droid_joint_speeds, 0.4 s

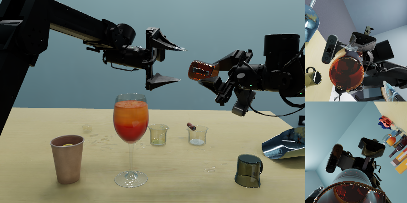R joints 12 70 32 35 -35 142, 345 -132 232, 69 72 -5, -61 54 -58, 54. L joints -24 123 111 -32 78 -24, 373 -59 252, -27 -95 -14, -40 -2 92, 87. Camera -332 -7 320, 97 2 -23, 2 -100 0

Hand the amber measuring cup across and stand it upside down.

[0.00, 0.01, 0.00, 0.01, -0.01, 0.00, 0.85, 0.00, 0.00, 0.00, -0.01, 0.01, 0.01, 0.00]
